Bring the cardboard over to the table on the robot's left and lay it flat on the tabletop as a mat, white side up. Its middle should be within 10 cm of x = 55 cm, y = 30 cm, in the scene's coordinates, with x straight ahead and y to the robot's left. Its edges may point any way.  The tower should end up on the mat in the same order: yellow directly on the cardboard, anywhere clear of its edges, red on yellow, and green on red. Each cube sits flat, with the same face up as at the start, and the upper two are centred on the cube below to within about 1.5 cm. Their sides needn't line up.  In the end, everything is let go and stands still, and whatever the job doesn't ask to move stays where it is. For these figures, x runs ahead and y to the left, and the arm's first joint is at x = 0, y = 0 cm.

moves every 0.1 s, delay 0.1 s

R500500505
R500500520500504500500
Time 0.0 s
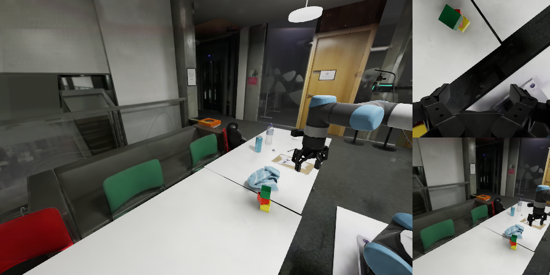C522 R608597390502600498599498517085

R502500542500508499500
R505502571500513498500
R512506601500518498500
R523513630500523497500
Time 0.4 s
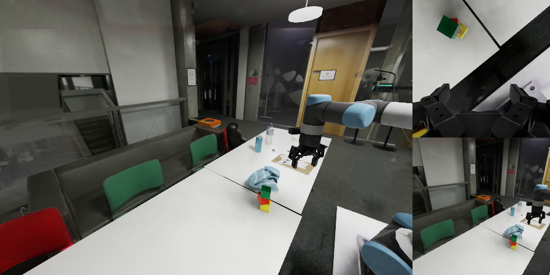C522 R608597398502600498599498511085

R522513608500519497500
R535522625500523497500
R553533640500526497500
R546529614500521497500
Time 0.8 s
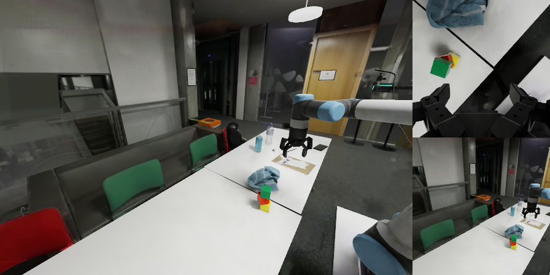C522 R613600427504600498600496494085

R567542632500525497500
R554534597499518498500
R576549614499523497500
R561540585499517498500
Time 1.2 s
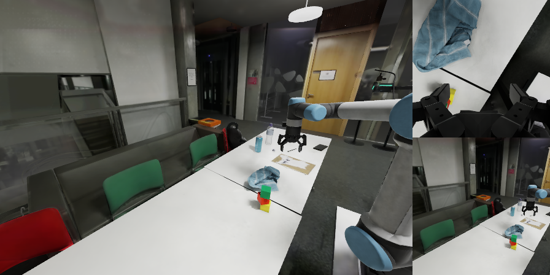C522 R626608456506600497597494475085

R586557602499522497500
R569546577499517498500
R596564591499522497500
R576551568499517498500
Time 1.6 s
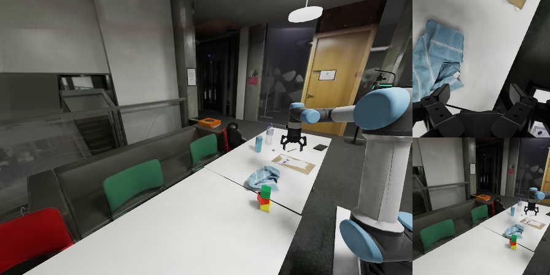C522 R645620482507600495590491458085

R601569576499521497500
R579555556499516498500
R601571561499519497500
R579556544499514498500
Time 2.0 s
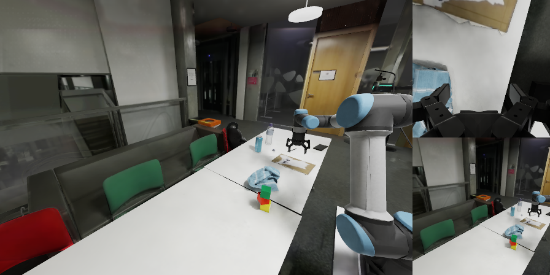C522 R663633497508599493584490446085

R597570546499517498500
R607578542499519498500
R587564531499515498500
R589567526499515498500
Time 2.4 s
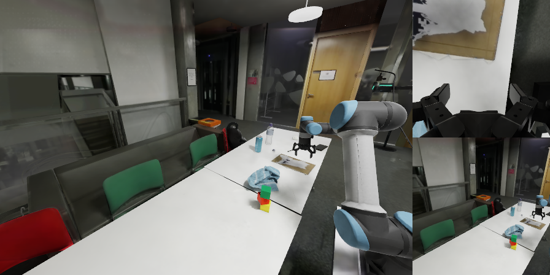C522 R685648508509599492575488435085

R579561519499513498500
R564550513499511499500
R546536508499508499500
R528523504499505500500
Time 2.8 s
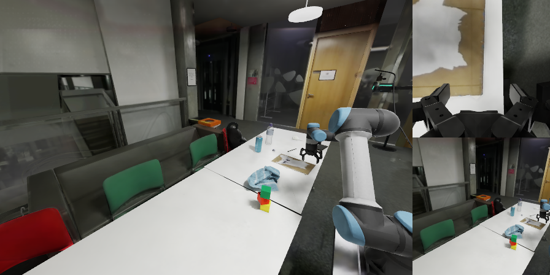C522 R704662514509599490568487427085

R515514501
R508508500
R504505500
R502504499
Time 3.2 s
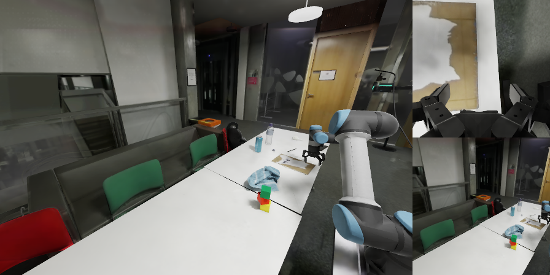C522 R709666515509599490565486425085

R501503499
R500502499
hold
hold
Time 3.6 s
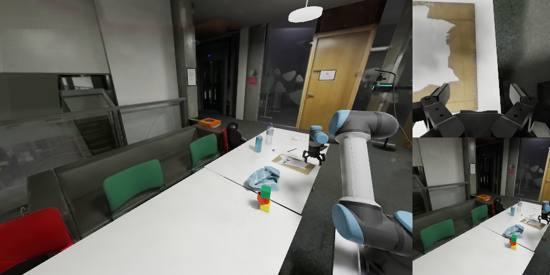C522 R710667515509599489565486425085

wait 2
R500505503
R501510506500499500500
R502514509
R503517511500498500500
R503519513
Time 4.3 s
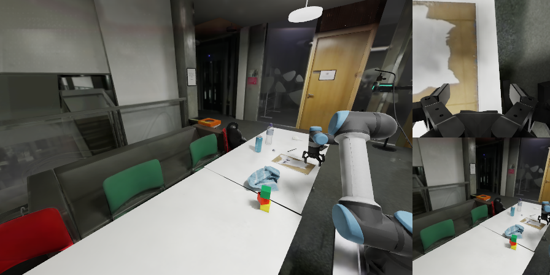C522 R710669516509599489565486425085

R503520514
R503520514500498499500
R503520514501497499500
R503516512
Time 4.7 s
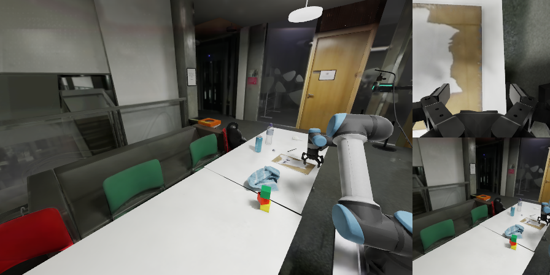C522 R711674519509599489566486426085

R502517509
R501518506
R500518504
R500518502
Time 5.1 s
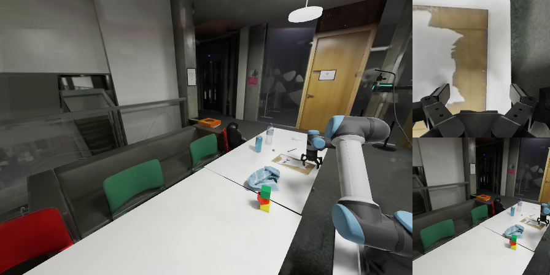C522 R712678521509599490567486427085

R500514500
R501509499
R505506494
R509504489
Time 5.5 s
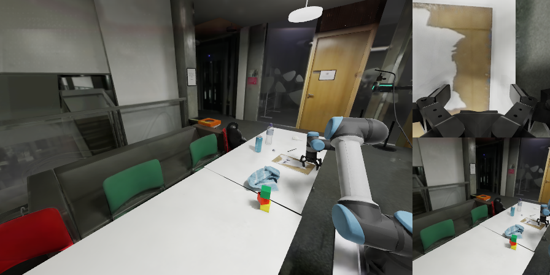C522 R712681521510599490567486427085

R513503485
R515501483
R517498482
R517497482
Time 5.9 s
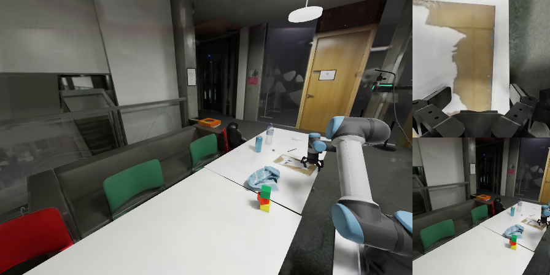C522 R714683518509599490568486428085

R518496482
R516496484
R516496484
R516496484
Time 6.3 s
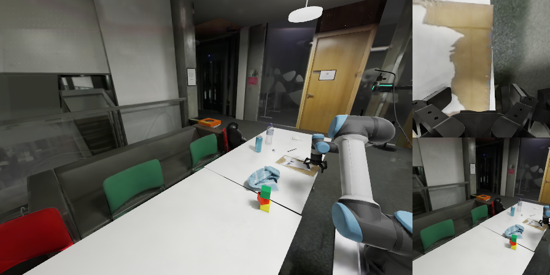C522 R718683514509599490568486428085

R515496484
R515496485
R514496486
R513496487
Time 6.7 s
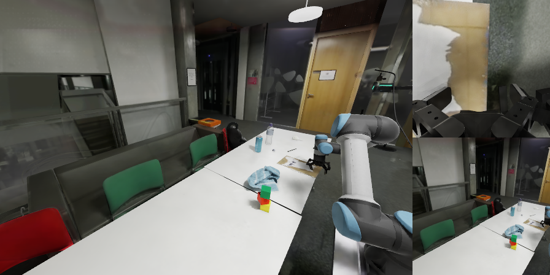C522 R722683510509599490568486428085

R512496488
R511496489
R510496490
R509496491
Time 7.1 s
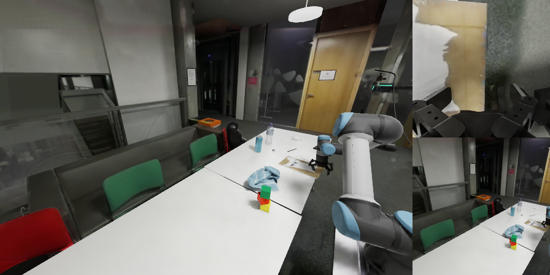C522 R725683507509599490568486428085

R508496492
R508496493
R507496494
R506496495
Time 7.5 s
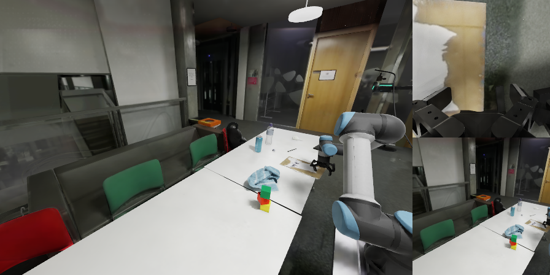C522 R726683505509599490568486428085

R505496496
R505496496
R504490498501500501500
R503484498503500503500
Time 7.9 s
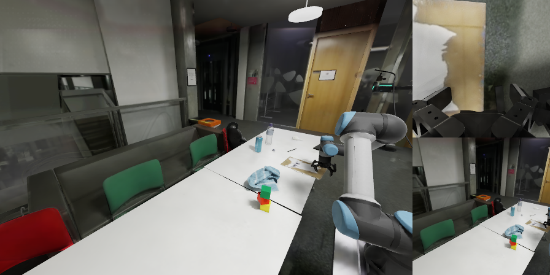C522 R727683504509599490568486428085

R502485499503500503500
R501487500503500502500
R501490500
R500493500
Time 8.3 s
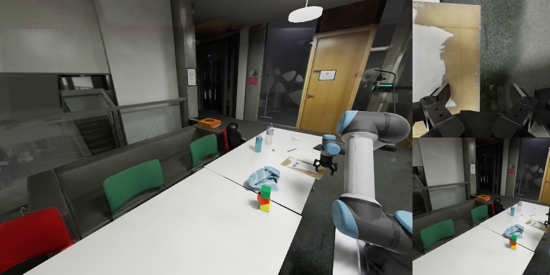C522 R728680503507599491568489427085

R500494500
R500495501
R500496501
R500497501
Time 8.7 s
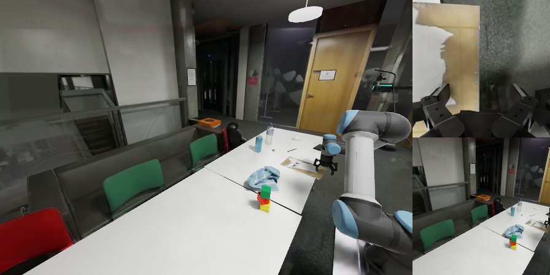C522 R728680503507599492568489427085

R500498501
hold
hold
hold
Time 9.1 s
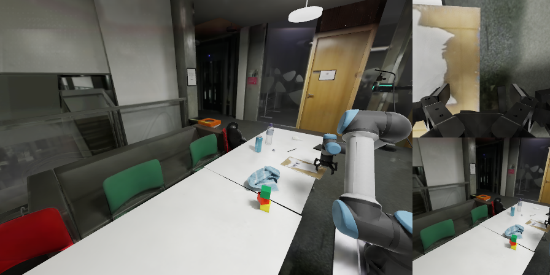C522 R728679504507599493568490427085

hold
R501503499506500506500
R502505498512500512500
R503508497518500517500
R503510497522500520500
R503511497524500522500
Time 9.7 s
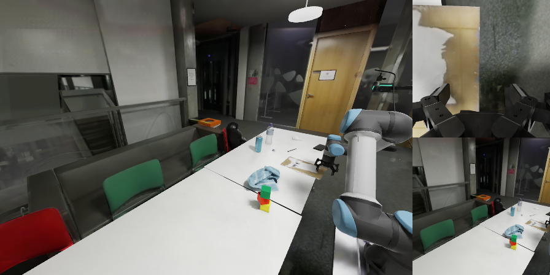C522 R728680503499600500568501427085

R502511497525500523500
R501511498526500523500
R501511499526500523500
R500508500526500524492
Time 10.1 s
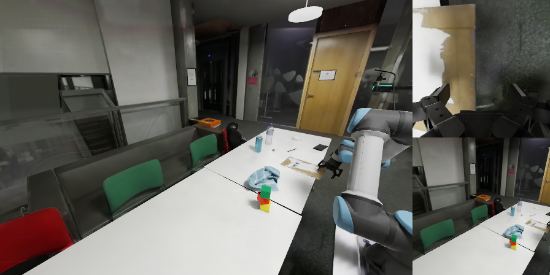C522 R729683503480596521565528430085

R499507500526500524492
R498504501526500524480
R497502501526500524480
R496500503526500524475
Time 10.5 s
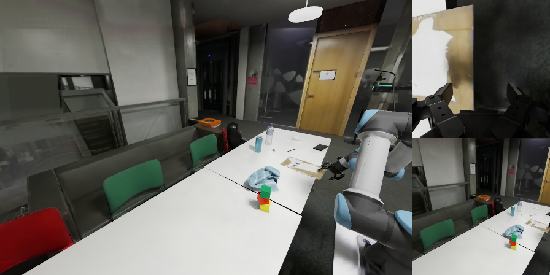C522 R729683503462583540557555439077

R494499504525500524476
R494498504525500524475
R494497504525500524476
R494497504525500524476
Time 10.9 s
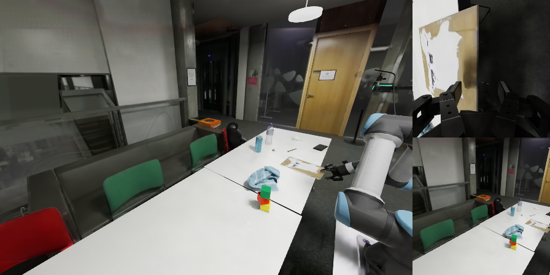C522 R727682505448564556544577453053

R495496504526501525476
R494495504521501520476
R495493504516501516478
R495489504511501511480
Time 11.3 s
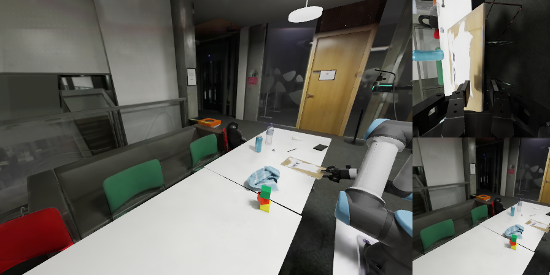C522 R726681506438540567528592471029

R495486504507500507481
R496488503504500505491
R497486503502500503492
R497483503
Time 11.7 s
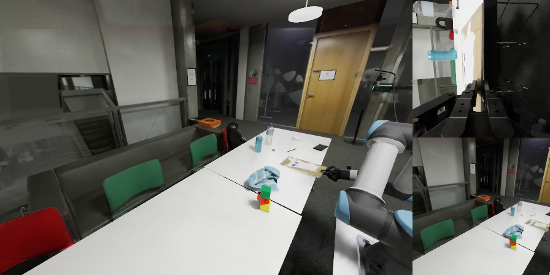C522 R725678507435531570521595478010

R496480503
R496478504
R495477504
R495476504
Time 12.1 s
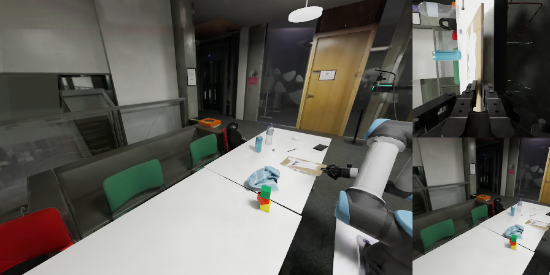C522 R725673508435530570520596478010

R495476504
R495476503
R496476503500500501491
R496476502500500501491
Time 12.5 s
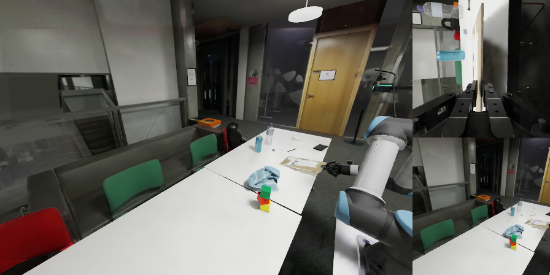C522 R724667509435530570520596478010

R496476502500500501491
R496476502
R497479502
R497479501
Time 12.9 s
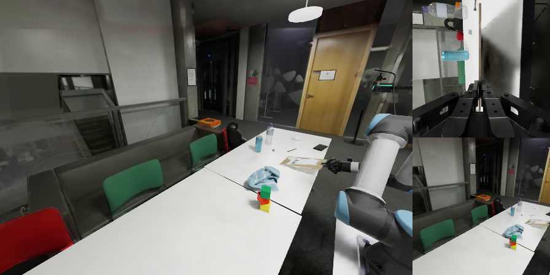C522 R723661509435529570520596479004

R497478501
R497477501
R497476502
R497479502
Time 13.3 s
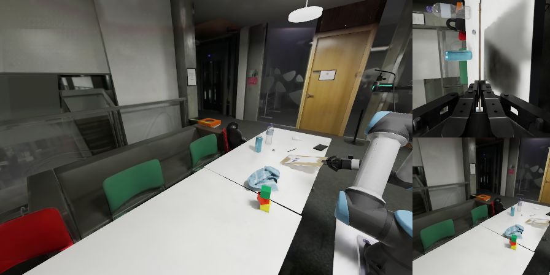C522 R723656509435529570520596479004

R496479502500502501496
R495479502501504501496
R494478503502507501496
R493477503502508502496
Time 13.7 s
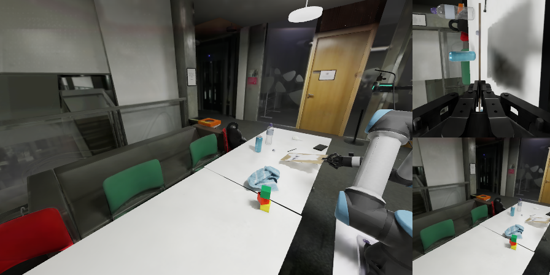C522 R723651510436529571519596479004

R492476503502509502496
R492476503502509502496
R492476503503510502496
R492477503503510503496
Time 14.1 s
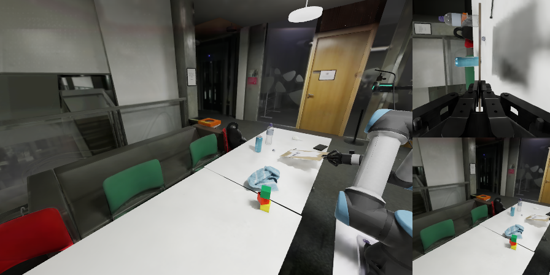C522 R721645511441527576517596479004

R492479503503510503496
R492480502502510503496
R492480502502509503496
R492481502502510502496
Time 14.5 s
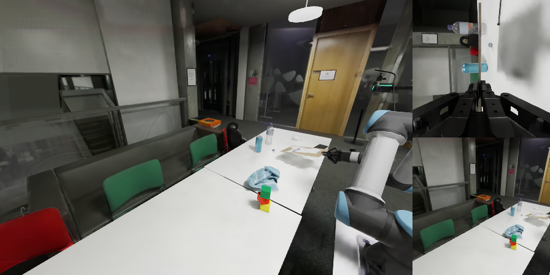C522 R720639512447523582513597481004

R492481503502510502496
R492481503502510502496
R493481503503510502496
R494487502502507502496
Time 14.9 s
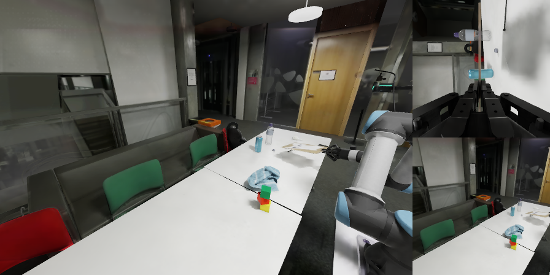C522 R718633512454521586511598482004

R496492502501505502496
R497497501500503501496
R498500501
R499502500
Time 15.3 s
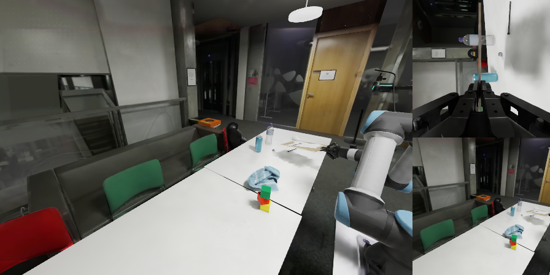C522 R717630513458519589509598483004

R499502500
hold
hold
hold
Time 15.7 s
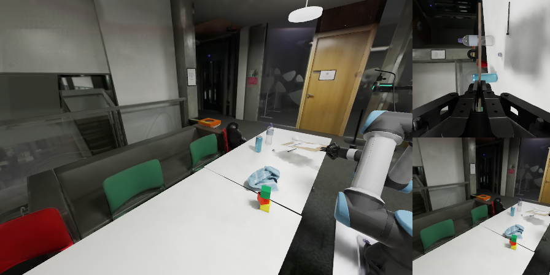C522 R717630513459520589508598482004

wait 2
R493498502
R473492505500498500496
R443484508499497499496
R406474509498495498496
R369464505497494497496
R388469502497495497496
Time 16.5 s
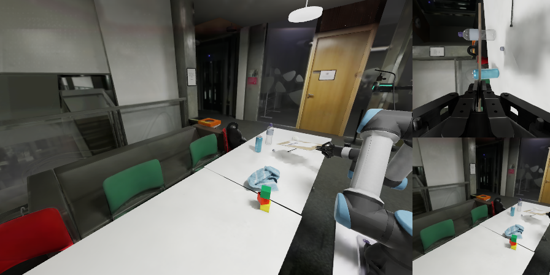C522 R705627514457521588509598481004

R363462492497494497496
R397471491498495498496
R369463478498494498496
R400471480499495498496
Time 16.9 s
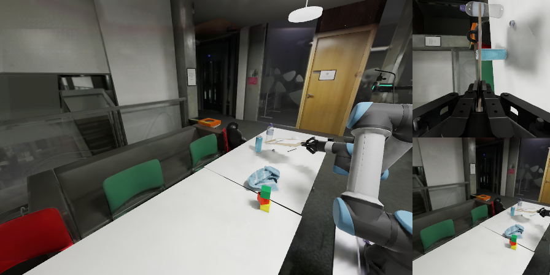C522 R675619514453524585512597479004

R370463463499494498496
R399471468500496499496
R372463447500495499496
R402471456501496499496
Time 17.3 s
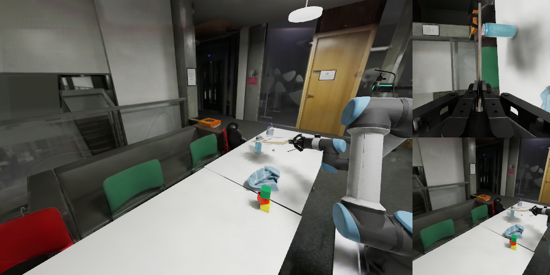C522 R647612507450526583515597479004

R379464432501495500496
R408472445501496500496
R391465420502495501496
R418473436502496501496
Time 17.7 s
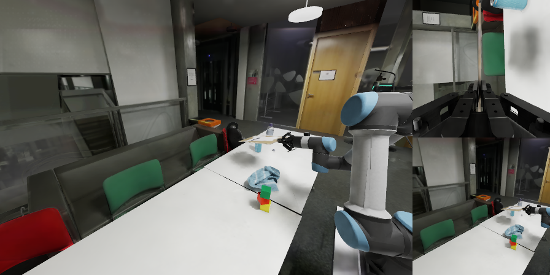C522 R621604494447526581516597480004

R406468413502495501496
R431476431502496501496
R423472410502495502496
R424470395503494504496
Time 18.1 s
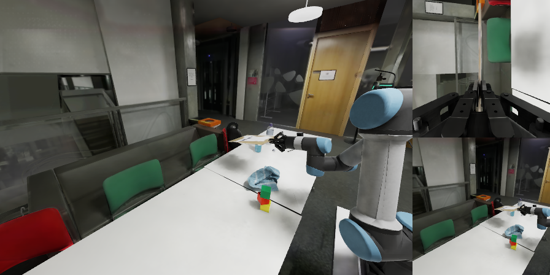C522 R600597476444524579516597482004

R440476413502495503496
R445475405502495504496
R454478409502496504496
R463480415502496504496
